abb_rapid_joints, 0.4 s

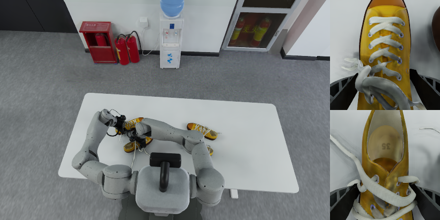R joints -27 -94 0 -67 -1 33 64, 334 208 35, -9 28 -96, 83 55 8, 77. L joints 59 -38 -55 -69 -9 24 -68, 461 293 34, 18 -48 -86, -87 -49 9, 77. Camera -144 -1 1321, 52 2 -86, 6 -100 2
T_ROB_R: MoveAbsJ [-26.9,-94.4,-0.3,-67.1,-0.7,32.6,63.6], vmax, fine, tool0;
T_ROB_R: g_MoveTo 76.8;
T_ROB_L: MoveAbsJ [59.3,-38.0,-54.5,-69.4,-9.2,24.4,-67.7], vmax, fine, tool0;
T_ROB_L: g_MoveTo 76.6;

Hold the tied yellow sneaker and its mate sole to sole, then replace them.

T_ROB_R: MoveAbsJ [-28.7,-83.7,2.1,-81.3,-2.6,25.5,55.8], vmax, fine, tool0;
T_ROB_R: g_MoveTo 35.8;
T_ROB_L: MoveAbsJ [58.7,-38.2,-58.0,-64.0,-16.6,28.8,-74.0], vmax, fine, tool0;
T_ROB_L: g_MoveTo 36.4;
